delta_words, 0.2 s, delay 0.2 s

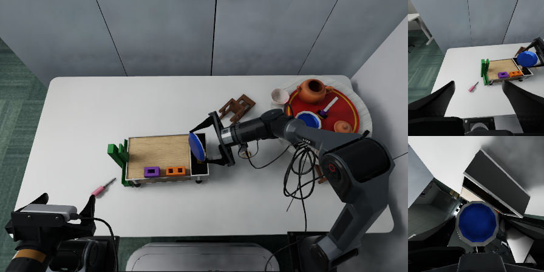R -2 702 287, -88 47 -10, 36 50 -79, 92. L -292 571 102, 1 54 84, 100 4 -3, 100. Camera 837, 1 91 41, 100 -1 0

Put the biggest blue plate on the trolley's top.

R down 2 near 3 tipnear 1 tipleft 1 close 4 L right 0
